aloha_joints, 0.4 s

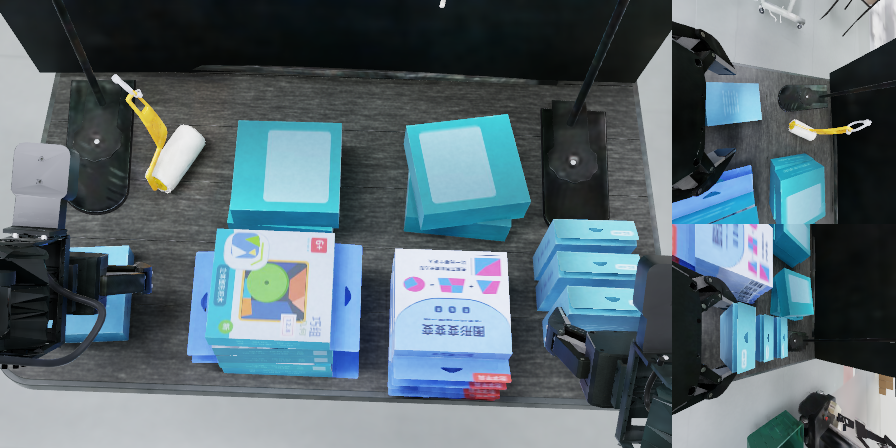R joints -10 -55 49 -113 -77 16 -49, 438 -235 100, 71 -1 -71, -2 -100 0, 84. L joints -21 46 -33 -93 82 54 40, 488 292 88, 47 -1 -88, -5 -100 -2, 106. Camera 163 29 907, 42 1 -91, 2 -100 0
[-0.360, 0.795, -0.580, -1.622, 1.429, 0.935, 0.693, 0.99, -0.180, -0.965, 0.855, -1.967, -1.339, 0.274, -0.854, 0.79]

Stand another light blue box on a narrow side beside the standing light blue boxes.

[-0.358, 0.773, -0.556, -1.558, 1.471, 0.939, 0.739, 1.00, -0.179, -0.965, 0.854, -1.967, -1.338, 0.274, -0.854, 0.67]
